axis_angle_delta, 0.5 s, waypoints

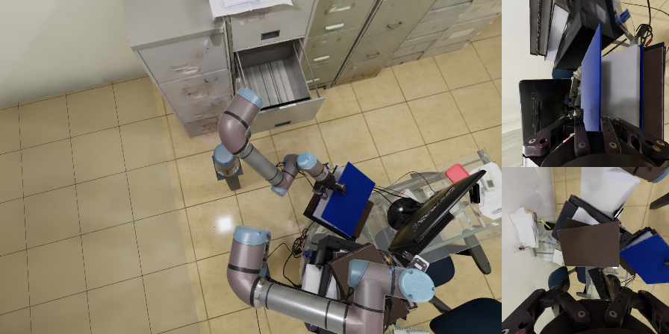R 482 -412 1336, 28 -24 -93, -1 97 -25, 88. L 525 -45 1009, 57 -55 -60, -43 42 -80, 29. Camera 39 -107 2306, 6 23 -97, 97 -26 0

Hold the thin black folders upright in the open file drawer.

right position: 0.0 0.0 -0.1; rotation: -0.87 -0.21 0.44 0.2
left position: -2.0 2.1 -4.5; rotation: -0.68 -0.73 0.00 3.9; gripper: 3.0
